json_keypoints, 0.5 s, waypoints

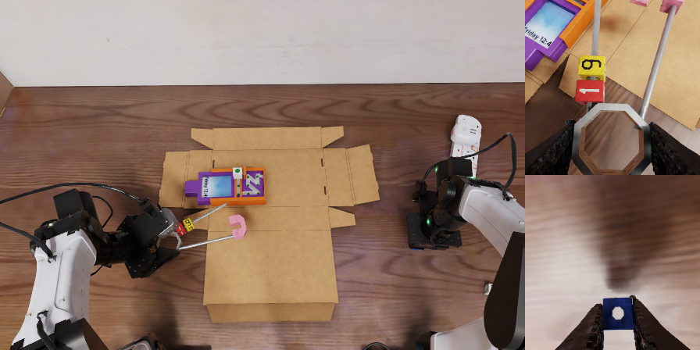R 256 -301 33, 1 3 -100, -9 -100 -3, 19. L 233 242 107, 33 -54 -77, -83 -55 3, 52. Camera -13 41 818, 50 1 -87, 0 -100 -1
{"right": {"points": [255.0, -304.3, 152.5, 257.6, -281.2, 33.2, 254.0, -320.4, 32.0]}, "left": {"points": [193.4, 306.9, 200.1, 202.7, 222.0, 108.4, 263.0, 261.7, 106.2]}}

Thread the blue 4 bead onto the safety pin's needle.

{"right": {"points": [312.4, -315.4, 131.9, 266.6, -302.7, 21.3, 265.5, -322.6, 21.3]}, "left": {"points": [272.7, 198.1, 217.6, 282.4, 119.9, 125.7, 311.3, 130.3, 125.1]}}
